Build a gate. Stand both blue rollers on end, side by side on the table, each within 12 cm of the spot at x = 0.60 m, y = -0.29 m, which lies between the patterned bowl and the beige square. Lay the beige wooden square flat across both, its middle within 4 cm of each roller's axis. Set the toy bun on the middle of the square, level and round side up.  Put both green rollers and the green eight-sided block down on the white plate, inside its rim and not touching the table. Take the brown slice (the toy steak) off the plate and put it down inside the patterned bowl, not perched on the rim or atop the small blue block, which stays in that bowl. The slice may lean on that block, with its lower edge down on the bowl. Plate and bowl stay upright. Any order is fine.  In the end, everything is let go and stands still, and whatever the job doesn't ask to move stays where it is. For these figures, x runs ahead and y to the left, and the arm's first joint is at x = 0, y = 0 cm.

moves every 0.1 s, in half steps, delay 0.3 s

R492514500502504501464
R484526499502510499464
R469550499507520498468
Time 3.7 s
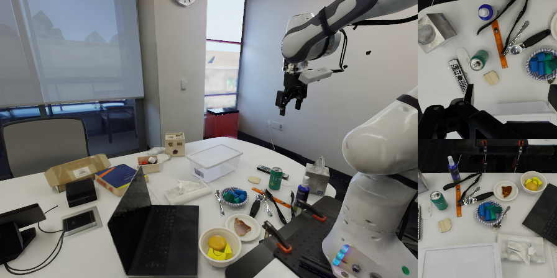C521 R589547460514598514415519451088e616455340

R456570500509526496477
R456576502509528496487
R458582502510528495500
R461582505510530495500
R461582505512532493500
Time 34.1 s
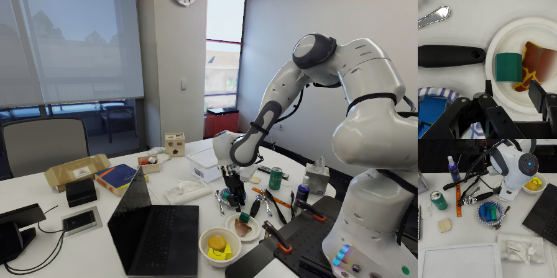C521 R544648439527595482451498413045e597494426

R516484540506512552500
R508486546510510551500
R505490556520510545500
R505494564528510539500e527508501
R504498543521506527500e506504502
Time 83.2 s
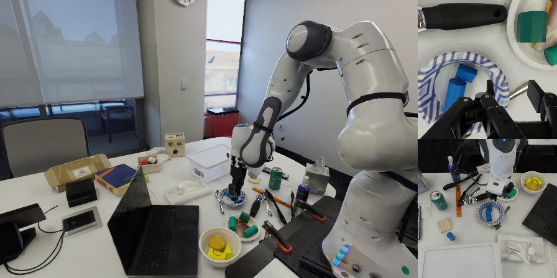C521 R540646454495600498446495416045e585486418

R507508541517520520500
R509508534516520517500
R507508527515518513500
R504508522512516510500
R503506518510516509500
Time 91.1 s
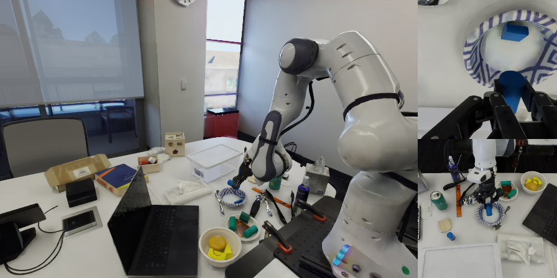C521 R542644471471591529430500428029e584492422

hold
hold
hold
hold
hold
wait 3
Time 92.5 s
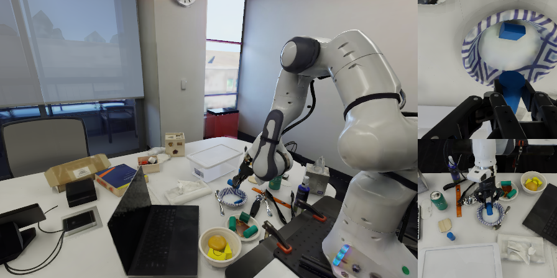C521 R541643471471592526433499426028e587491422

R522494552483458466490
R519496549483456466490
R516500546483456464490
R511502543485456465490
R509506542485456465490
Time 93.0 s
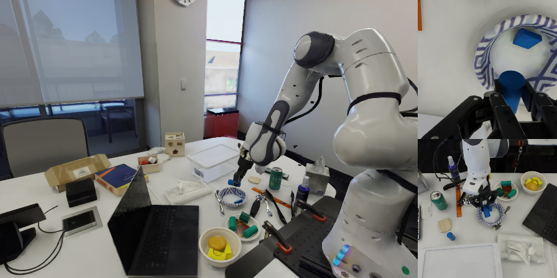C521 R545643477484598509450500413028e595490423

R506510543488454463490
R506514545488454463490
R504516545490454462490
R503518547491456460490
R507518548493456460490
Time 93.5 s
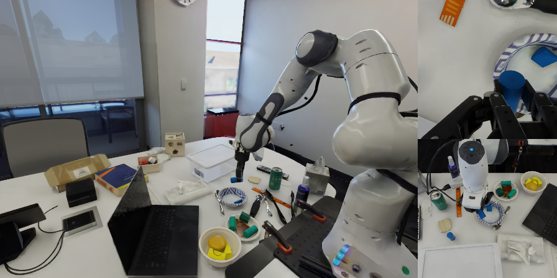C521 R548641484505600500474501403028e595491423

R508518550495456459490
R510516551497456460490
R510514551500456458490
R510514551501456459490
R508512550503456459490
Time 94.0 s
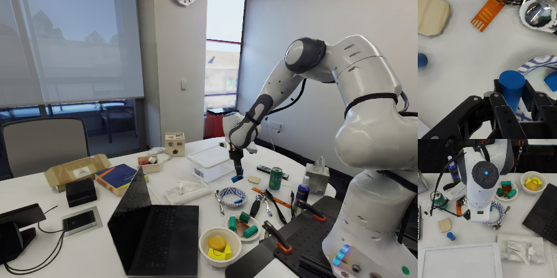C521 R550642491528596502500502400028e586496425

R508510550506456458490
R509510548506456458490
R509508548508456459490
R509508548510456459490
R509506548512456460490
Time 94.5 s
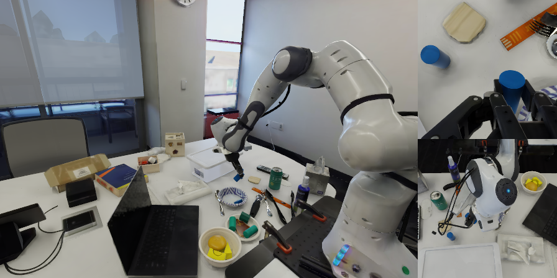C521 R553642498547587515527503404028e577501424

R509506548514458460490
R507504548515458461490
R506504550519460462490
R506502550523460463490
R505504549526460466490
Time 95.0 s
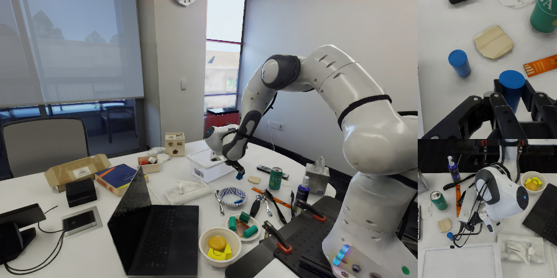C521 R555643506557573537552502415028e568505422

R503506549528462468490
R500522537529462471490
R498536529528464475490
R495534517520474481490
R493536510517478484490
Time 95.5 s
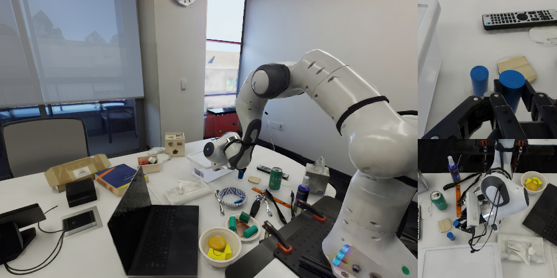C521 R557643515557554562573501432028e561511420

R491530510517482486490
R488520511515486490490
R491520510512492493490
R489518509510494495490
R491512510507496496490
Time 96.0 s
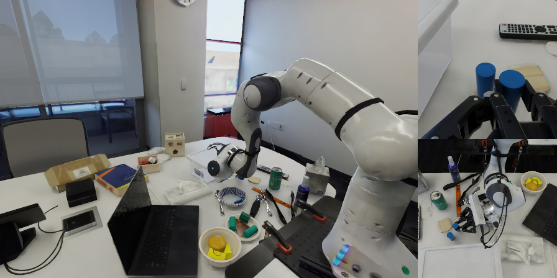C521 R558649516551544574582500443028e556517418

R491512510507498496490
R491512508507498496490
R491514508507498496490
R492514506507498496490
R492514506507498496490
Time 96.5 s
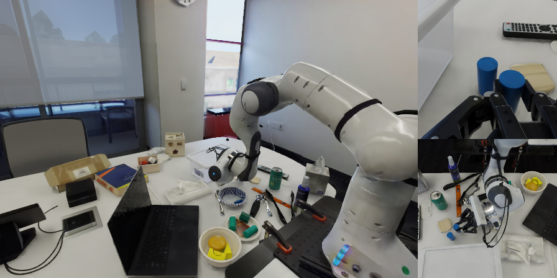C521 R558652516550542575583500444028e554520418

R492512506506498495490
R492508506506500495490
R492504506506500495490
R492502506506500495490
R494502505505500497490
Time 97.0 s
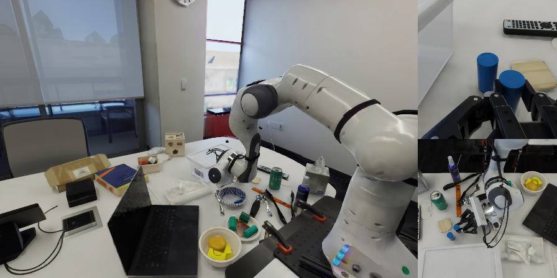C521 R558654516550542576583500445028e554522418

R494502505505500497490
R495504503
R496504501
hold
hold
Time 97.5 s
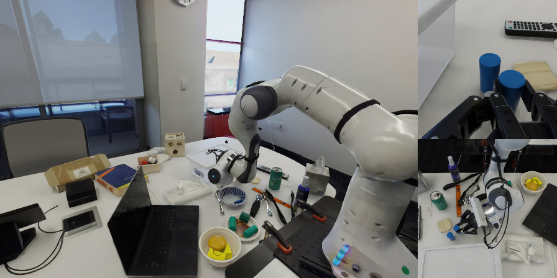C521 R557654517550540576584500445028e554523418

R504500499
R504498499
R504498499
hold
hold
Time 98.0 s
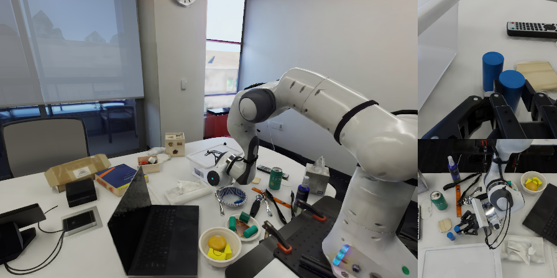C521 R557654517550539577584500445028e553525417

hold
R501500498498500499517
R501500498498500499517
R499500498498500499517
R499500498498500499510
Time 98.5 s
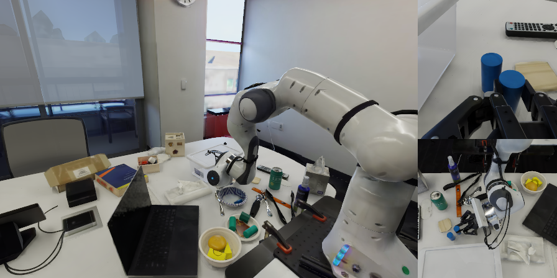C521 R557654517551539577583501445028e553525417

hold
hold
hold
hold
hold
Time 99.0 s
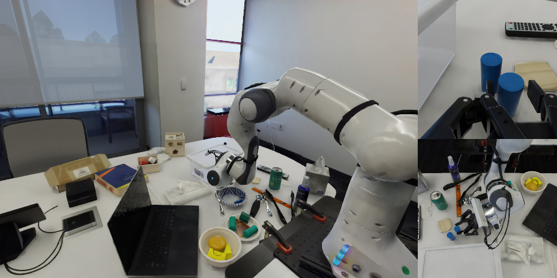C521 R557654517551539577583500444046e553525417

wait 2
R496492493
R494484486
R484462468498502501500
R475440449497506503500
R475412441490516507500
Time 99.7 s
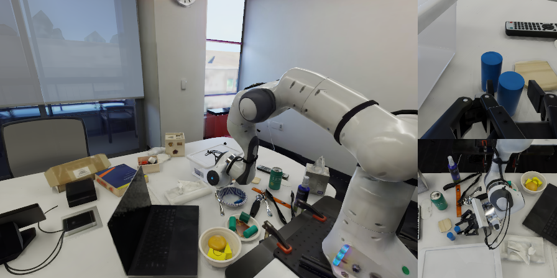C521 R556654517551539577583500445046e552523417

R478388438487524511500
R500372458482532513540
R521364477479538517540
R542370491476542520539
R552380500476544524530
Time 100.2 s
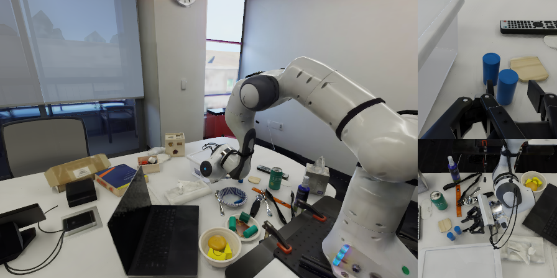C521 R550642509556547569577501436049e554512414

R555404503478544527520
R551426504478544527512
R547452503480542526500
R542470506482542526500
R537482511486544527500
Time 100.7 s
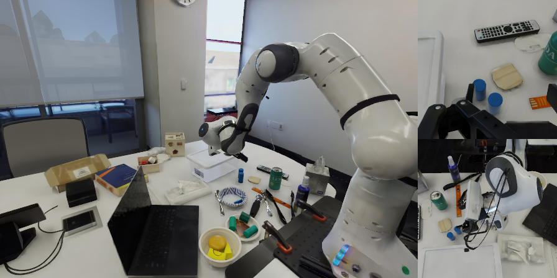C521 R555621511562565544557501418087e564495414

R535488516486544527500
R534492518488544528500
R536496521490544528500
R535500523492546529500
R535504523494546529500
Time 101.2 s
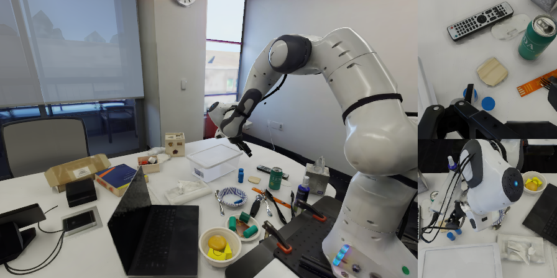C521 R562616512556580520532501405087e574491417

R535512525496546530500
R533520524496546530500
R532528526497544530500
R532534528501544534500
R530554532505544533500
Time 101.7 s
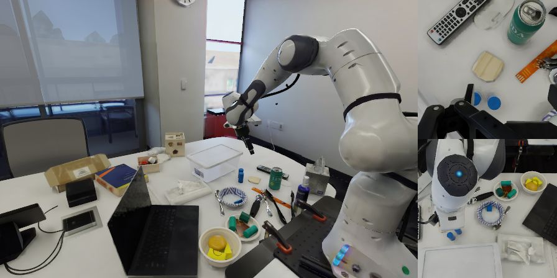C521 R568615515541591502504501400087e583491421

R530574532507546533500
R527594529508542529500
R522608525507540525500
R519614522508538521500
R512586518506528514500
